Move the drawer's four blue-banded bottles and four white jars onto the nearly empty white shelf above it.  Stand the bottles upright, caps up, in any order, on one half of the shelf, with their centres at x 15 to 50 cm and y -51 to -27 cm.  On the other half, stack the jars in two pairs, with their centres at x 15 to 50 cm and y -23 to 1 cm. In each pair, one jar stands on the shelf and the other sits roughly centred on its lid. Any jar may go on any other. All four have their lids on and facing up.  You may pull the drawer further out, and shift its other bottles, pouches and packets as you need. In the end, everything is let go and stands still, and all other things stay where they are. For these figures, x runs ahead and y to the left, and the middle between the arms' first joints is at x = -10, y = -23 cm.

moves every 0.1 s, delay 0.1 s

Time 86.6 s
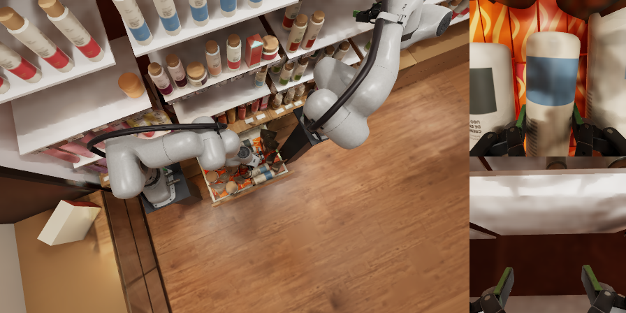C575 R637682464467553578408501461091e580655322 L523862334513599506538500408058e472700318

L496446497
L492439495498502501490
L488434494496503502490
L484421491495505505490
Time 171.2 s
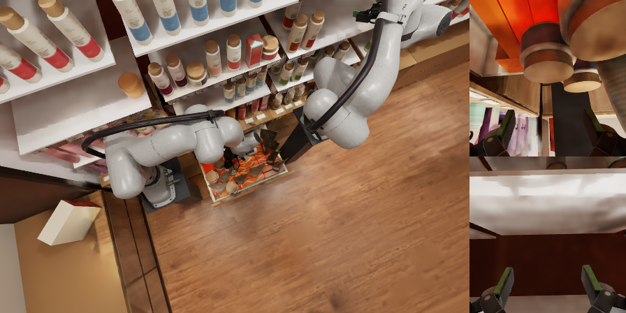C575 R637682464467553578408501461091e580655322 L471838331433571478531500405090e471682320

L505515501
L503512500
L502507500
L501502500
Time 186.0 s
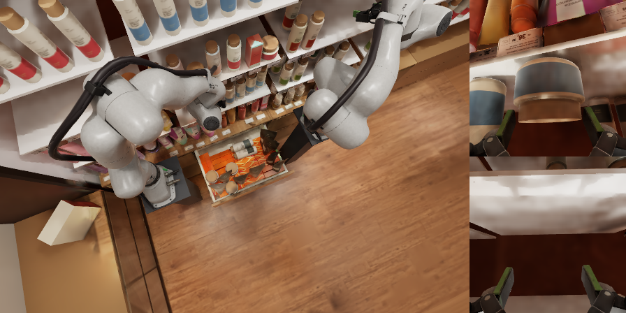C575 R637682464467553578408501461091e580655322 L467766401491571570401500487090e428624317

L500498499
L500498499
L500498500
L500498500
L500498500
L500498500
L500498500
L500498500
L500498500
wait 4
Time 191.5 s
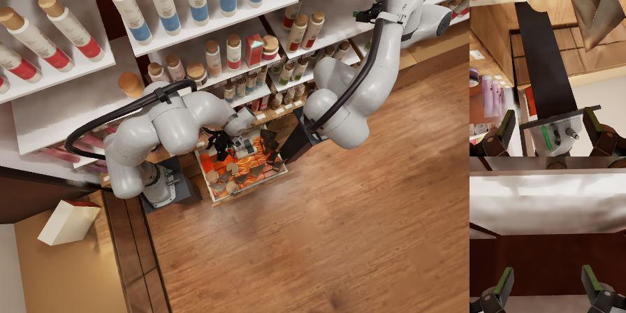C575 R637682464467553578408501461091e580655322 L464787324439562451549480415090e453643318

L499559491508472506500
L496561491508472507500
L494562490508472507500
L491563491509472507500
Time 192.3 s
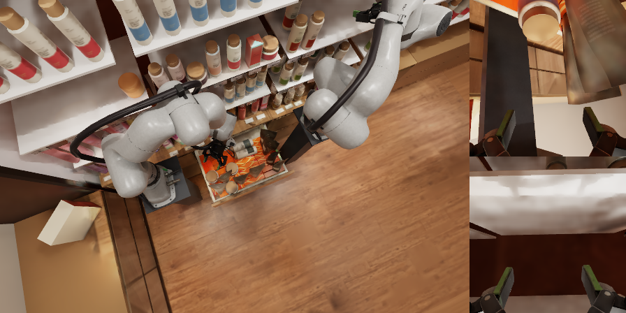C575 R637682464467553578408501461091e580655322 L463812315466564431586491449090e458657329

L493550493508483507500
L491553493506483507500
L492552495504484507500
L494547498503486506500
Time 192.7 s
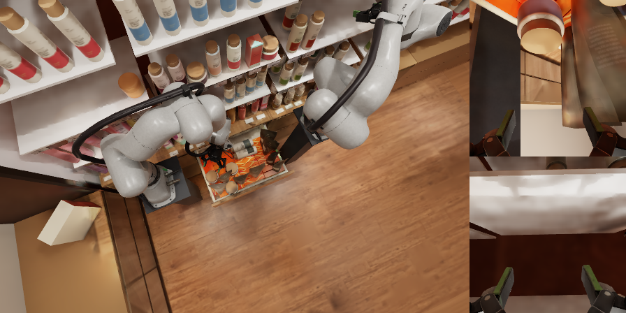C575 R637682464467553578408501461091e580655322 L462821311474565429593496463090e459663332

L496545501501488505500
L498542503500490504500
L499540504500491503500
L499537503500492503500
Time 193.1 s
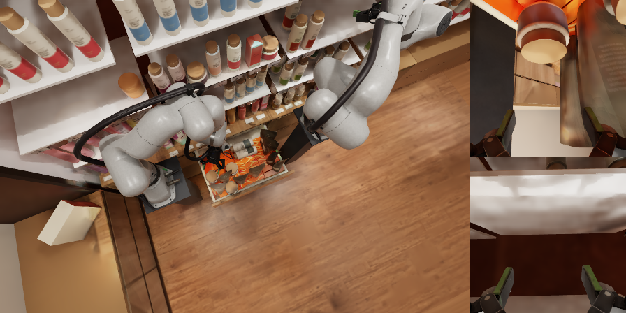C575 R637682464467553578408501461091e580655322 L461828310480564426596498472090e460670337

L498535502501494503500
L497533502502496503500
L497531501502497503500
L496531501502497502500
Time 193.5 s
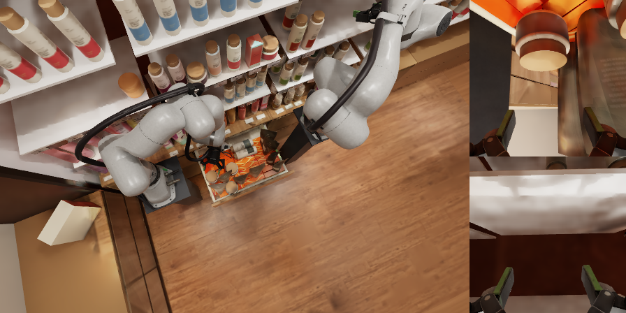C575 R637682464467553578408501461091e580655322 L462833309483563424597498476090e459674340

L496531500502497502500
L496529501502497502500
L495526502502498502500
L495523503502498502500
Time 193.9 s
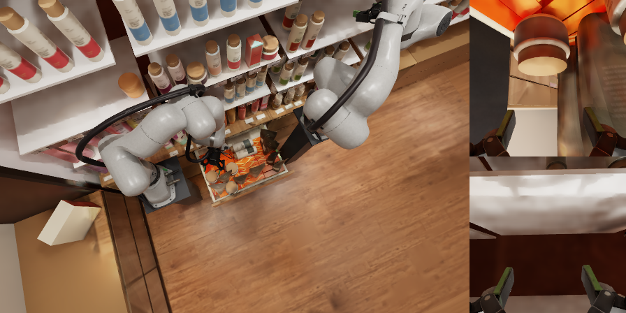C575 R637682464467553578408501461091e580655322 L462835309483563424597498477090e460677340

L496521503502498502500
L496521503502498502500
L495521503502498502500
L495519502502498502500
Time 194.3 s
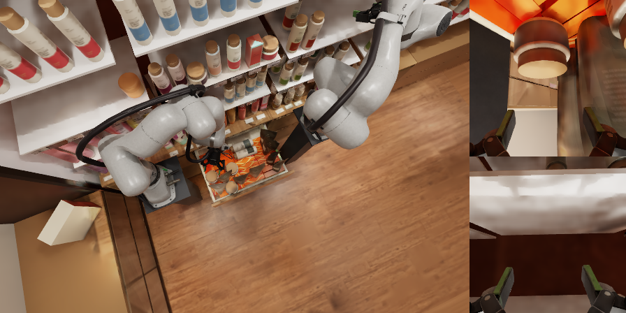C575 R637682464467553578408501461091e580655322 L462837309484563424597498477090e460678341

L496514501
L498508500
hold
L501498501
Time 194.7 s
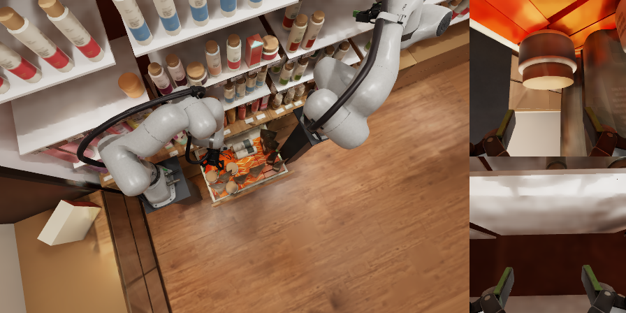C575 R637682464467553578408501461091e580655322 L460842309484564425598499479090e459682342

L501496501
L500495501
L499495500
L499495500
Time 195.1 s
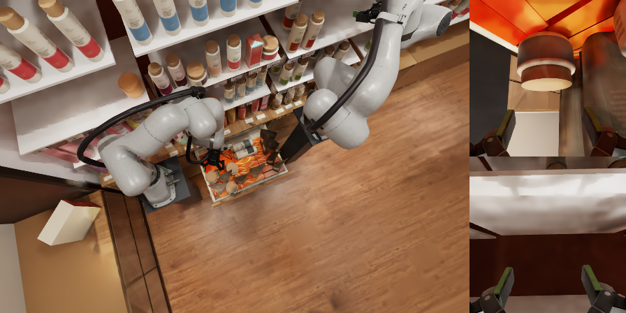C575 R637682464467553578408501461091e580655322 L461842309485564425598500480090e459683342

L499495500
L499495500
L499495500
L498496500
L497496499
L496497498
L496498498
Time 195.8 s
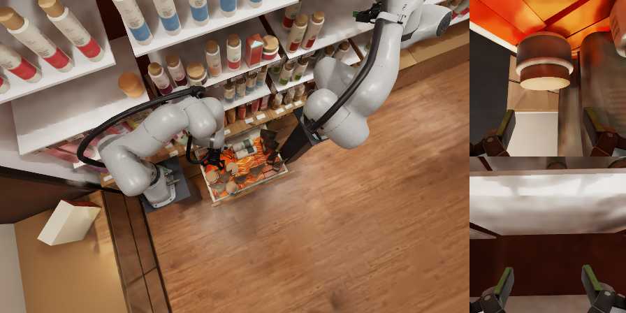C575 R637682464467553578408501461091e580655322 L461841310485564425598499480090e459682342

L497499499
hold
hold
hold
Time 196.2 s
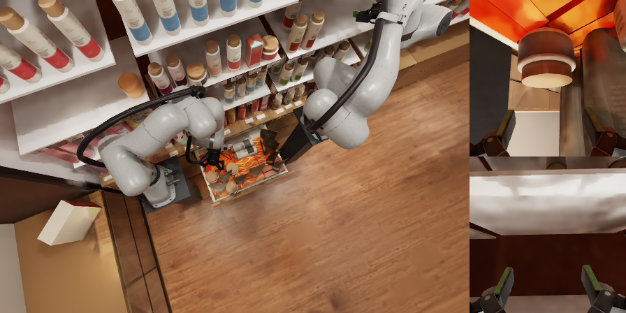C575 R637682464467553578408501461091e580655322 L461841309484564425598500479090e459682342

hold
L499511499
L498519497
L498520496
L498526493
L499529493
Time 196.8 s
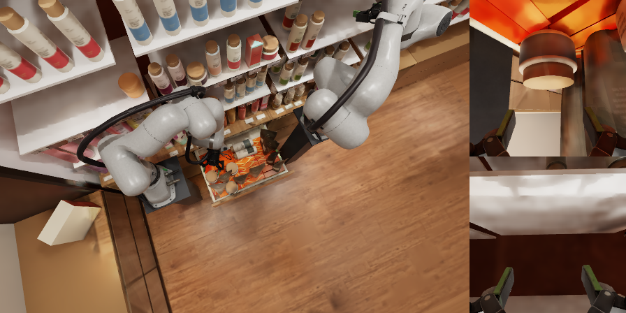C575 R637682464467553578408501461091e580655322 L460842309484564425598500479090e460682342

L500530493
L502528495
L503527496
L504525497
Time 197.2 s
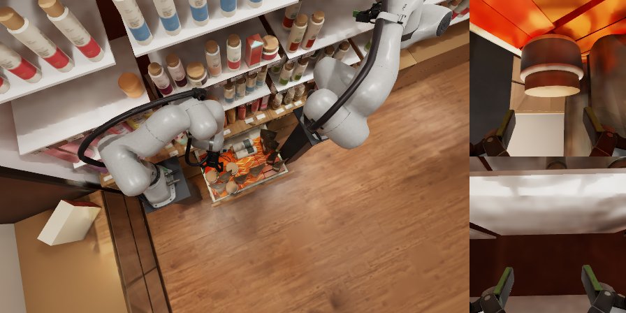C575 R637682464467553578408501461091e580655322 L459845307483564426598501478090e460686342

L504525497
L504525497
L504524496
L503522497
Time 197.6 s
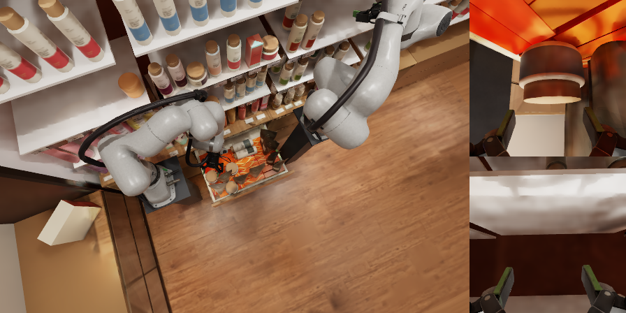C575 R637682464467553578408501461091e580655322 L459848307483565426598501478090e460688342

L503519497
L503516498
L504515498
L504514499
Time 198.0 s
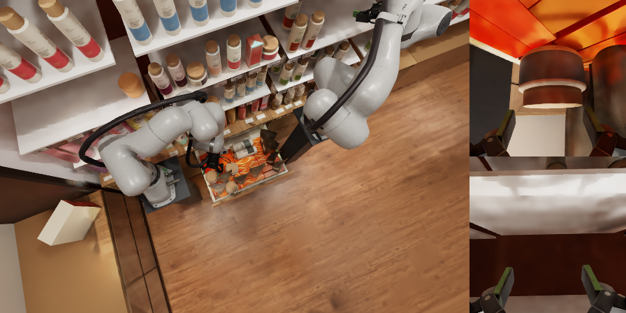C575 R637682464467553578408501461091e580655322 L458850306483565426598501478090e460690342

L504514499
L503513499
L502510499
L501506499499500500460
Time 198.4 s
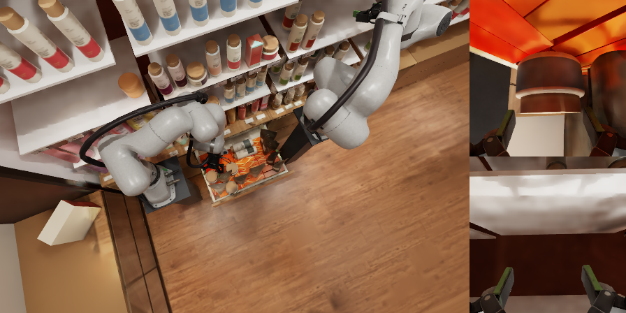C575 R637682464467553578408501461091e580655322 L459852306483564425598501478090e460692342

L501502500499500500460
L501498501500500500460
L501497501500500500460
L501497500500500500460
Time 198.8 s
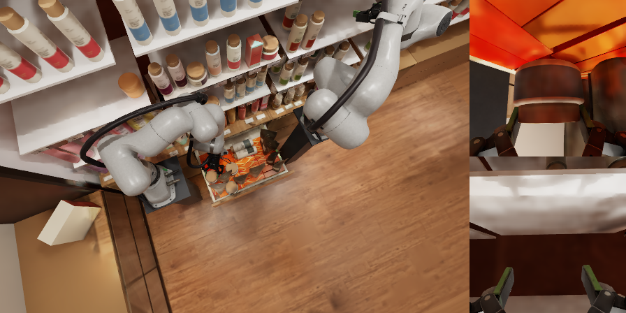C575 R637682464467553578408501461091e580655322 L459854306483564425598500478076e460695343

L501497500500500500460
L501497500
L500497500
L500497500
L500497500
L500497500
L500497500
L500497500
L500497500
L500497500
L500497500
L500497500
L500497500
L499497499
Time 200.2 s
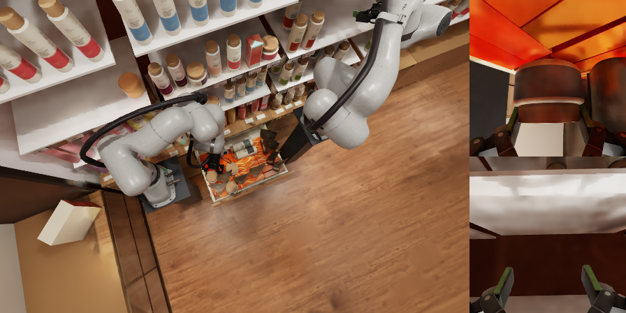C575 R637682464467553578408501461091e580655322 L460854306484564425598500478076e460694343

L498498499
L498498498
L498498498
L498498498
L499498499
hold
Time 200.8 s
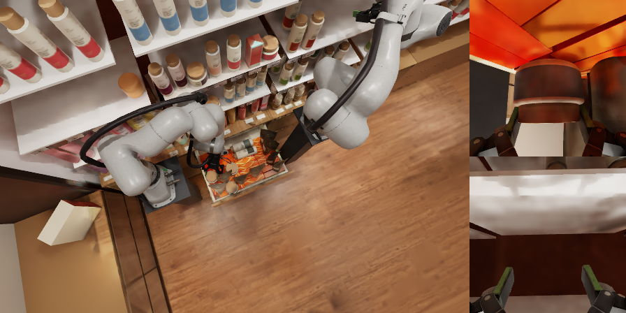C575 R637682464467553578408501461091e580655322 L460854306483564425598500478076e460694343

hold
hold
hold
hold
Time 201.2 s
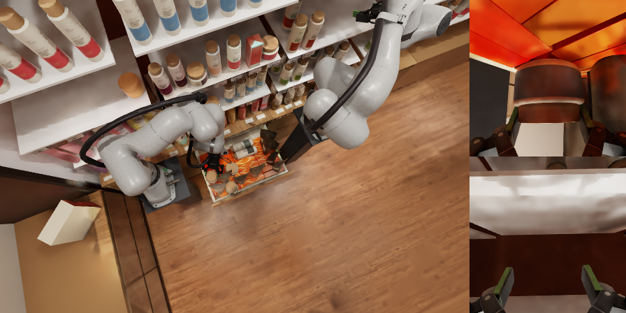C575 R637682464467553578408501461091e580655322 L460853306483564425598500478076e460693343

hold
L498491501
L496482503
L494471504
L493463506
L491458507501503500490
L490455506503506501490
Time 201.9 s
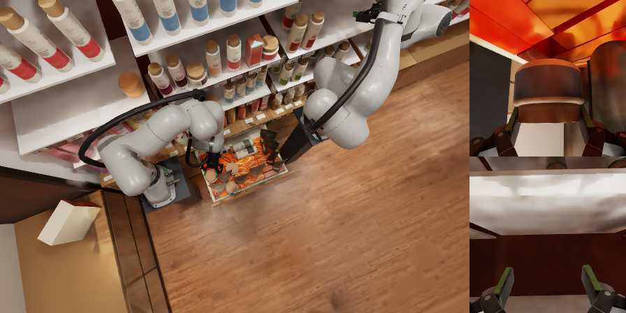C575 R637682464467553578408501461091e580655322 L459847306483564425598500478076e459687343

L490455505505514501490
L491455505508520502490
L492455512508525501490
L494454520507528500490
